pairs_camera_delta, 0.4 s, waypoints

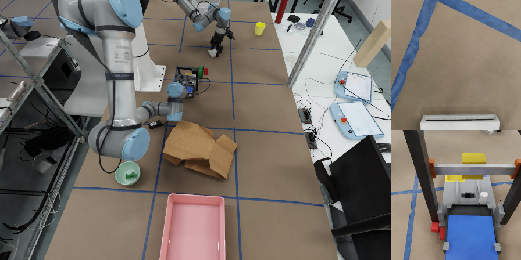R -63 -221 1323, 14 -8 99, 98 18 -12, 30. L 148 -595 1633, -16 61 78, 36 77 -53, 87. Camera 1010, 0 -57 -82

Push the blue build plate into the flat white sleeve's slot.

R: position x=+0 y=+1 z=-1 rotation rx=+0.0 ry=-0.1 rz=+0.0 grip=-30 | L: position x=+1 y=-2 z=+1 grip=-19
